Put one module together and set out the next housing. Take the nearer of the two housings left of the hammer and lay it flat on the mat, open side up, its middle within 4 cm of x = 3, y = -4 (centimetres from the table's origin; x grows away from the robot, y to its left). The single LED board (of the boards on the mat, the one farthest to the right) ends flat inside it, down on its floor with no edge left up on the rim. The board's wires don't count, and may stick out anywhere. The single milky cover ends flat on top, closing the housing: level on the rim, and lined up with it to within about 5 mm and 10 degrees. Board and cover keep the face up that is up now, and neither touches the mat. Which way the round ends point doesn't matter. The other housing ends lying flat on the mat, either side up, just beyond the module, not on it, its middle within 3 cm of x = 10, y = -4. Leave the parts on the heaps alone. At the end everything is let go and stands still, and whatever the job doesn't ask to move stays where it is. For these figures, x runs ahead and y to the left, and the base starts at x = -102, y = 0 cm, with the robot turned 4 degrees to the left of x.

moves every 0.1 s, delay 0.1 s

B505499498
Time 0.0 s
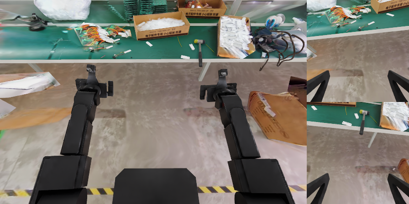C560 R570631347507554584599487500099e578608230 L436627350490550586599514503099e432607231

R501498501 L500498502 B510498499
R501498501 L500498502 B515498499
B518497500
R501498501 B520496500
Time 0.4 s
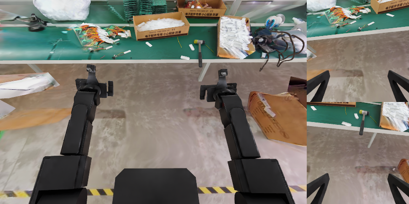C560 R570631348507554584599487500099e578608231 L436627351490550586599514503099e432607232

R501498501 B520496500
B520496500
B520496500
B520496500
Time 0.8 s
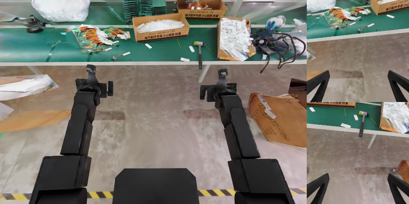C560 R570631348507554584599487500099e578608231 L436627351490550586599514503099e432607232

B520496500
B520496500
B520496500
B520495500
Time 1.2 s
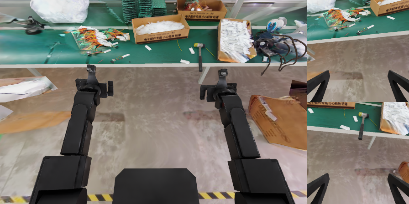C560 R570631348507554584599487500099e578608231 L436627351490550586599514503099e433607232

B520495500
B520495500
B520496500
B520496500
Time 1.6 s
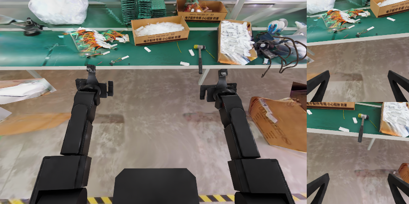C560 R570631348507554584599487500099e578608231 L436627351490550586599514503099e432607232

B521496500
B521496500
B521496500
B520496500
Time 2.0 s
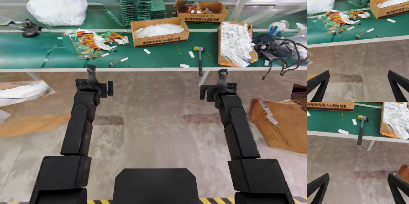C560 R570631348507554584599487500099e578608231 L436627351490550586599514503099e432607232

B520496500
B520496500
B520496500
B520496500
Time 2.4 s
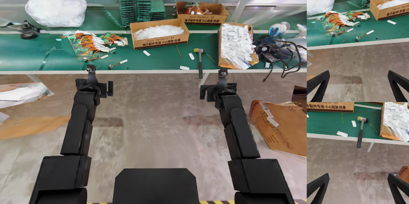C560 R570631348507554584599487500099e578608231 L436627351490550586599514503099e432607232

B520495500
B520495500
B520495500
B520496500
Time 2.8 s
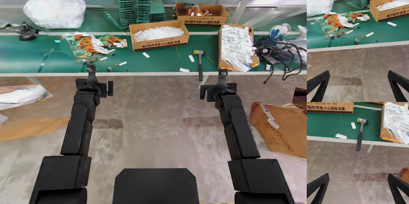C560 R570631348507554584599487500099e578608231 L436627351490550586599514503099e432607232

B520496500
B520496500
B520496500
B520496500
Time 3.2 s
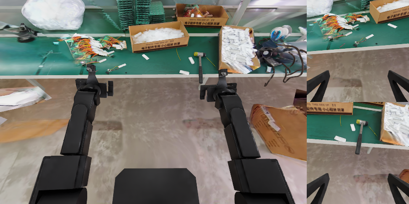C560 R570631348507554584599487500099e578608231 L436627351490550586599514503099e432607232

B520496500
B520496500
B520496500
B520496500
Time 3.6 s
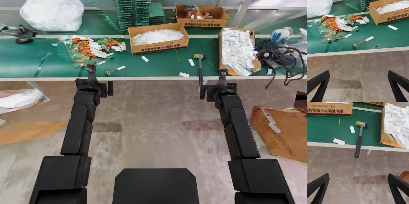C560 R570631348507554584599487500099e578608231 L436627351490550586599514503099e432607232

B520496500
B521495500
B521495500
B521495500
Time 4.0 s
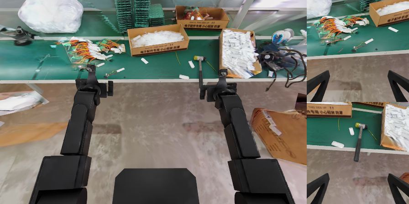C560 R570631348507554584599487500099e578608231 L436627351490550586599514503099e432607232

B520496500
B520496500
B520496500
B520496500
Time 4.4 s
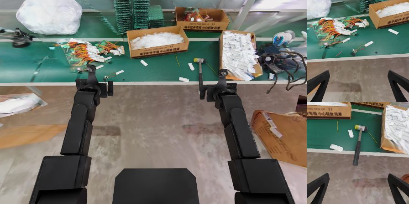C560 R570631348507554584599487500099e578608231 L436627351490550586599514503099e432607232

B520496500
B520496500
B520496500
B520496500
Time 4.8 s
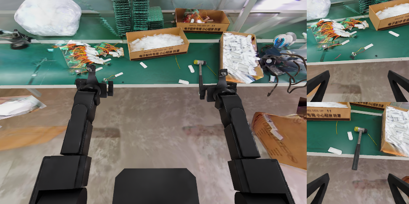C560 R570631348507554584599487500099e578608231 L436627351490550586599514503099e432607232

B520496500
B520495500
B520495500
B520495500
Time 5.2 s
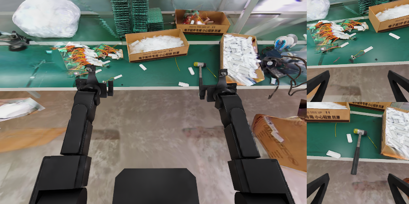C560 R570631348507554584599487500099e578608231 L436627351490550586599514503099e433607232

B520496500
B520496500
B520496500
B520496500
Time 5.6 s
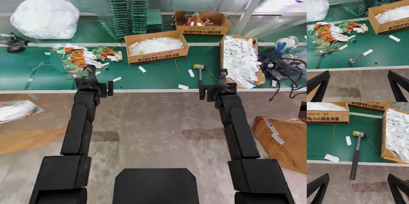C560 R570631348507554584599487500099e578608231 L436627351490550586599514503099e432607232

B520496500
B520496500
B521496500
B521496500
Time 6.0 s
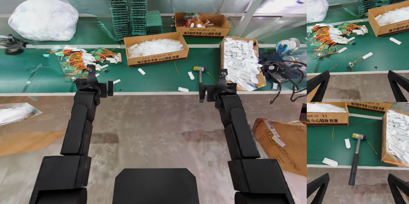C560 R570631348507554584599487500099e578608231 L436627351490550586599514503099e432607232

B521496500
B520495500
B520495500
B520495500
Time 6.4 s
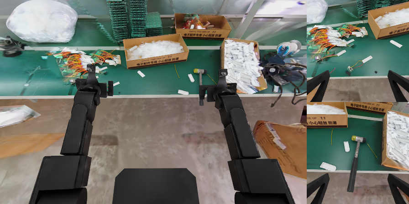C560 R570631348507554584599487500099e578608231 L436627351490550586599514503099e433607232

B520496500
B520496499
B520496500
B520496500
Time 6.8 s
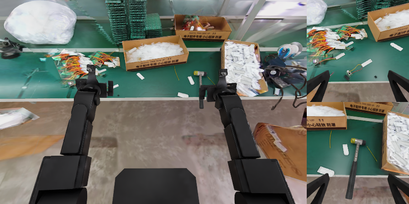C560 R570631348507554584599487500099e578608231 L436627351490550586599514503099e432607232

B520496500
B520496500
B520496500
B520496500
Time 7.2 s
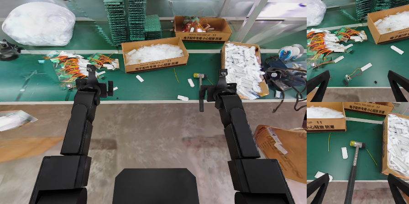C560 R570631348507554584599487500099e578608231 L436627351490550586599514503099e432607232

B520496500
B520496500
B520496500
B520495500
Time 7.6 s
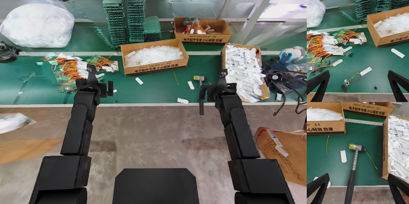C560 R570631348507554584599487500099e578608231 L436627351490550586599514503099e433607232

B520495500
B520495500
B520496500
B521496500
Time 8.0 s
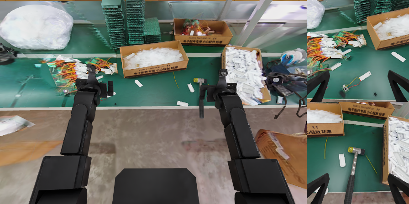C560 R570631348507554584599487500099e578608231 L436627351490550586599514503099e432607232

B521496500
B521496500
B520496500
B520496500
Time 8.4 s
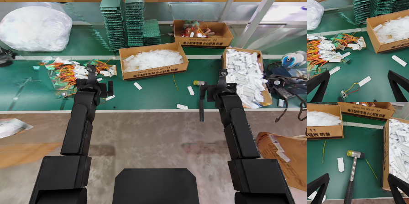C560 R570631348507554584599487500099e578608231 L436627351490550586599514503099e432607232

B520496500
B520496500
B520496500
B520495500
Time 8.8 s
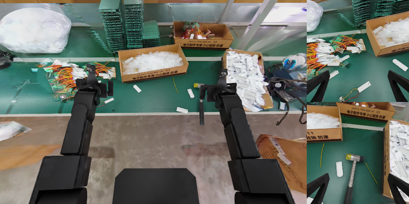C560 R570631348507554584599487500099e578608231 L436627351490550586599514503099e433607232

B520495500
B520495500
B520496500
B520496500
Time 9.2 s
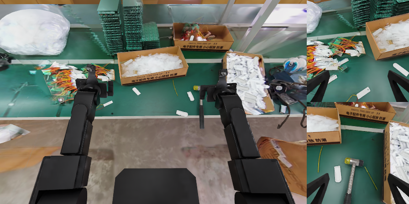C560 R570631348507554584599487500099e578608231 L436627351490550586599514503099e432607232

B520496500
B520496500
B520496500
B520496500
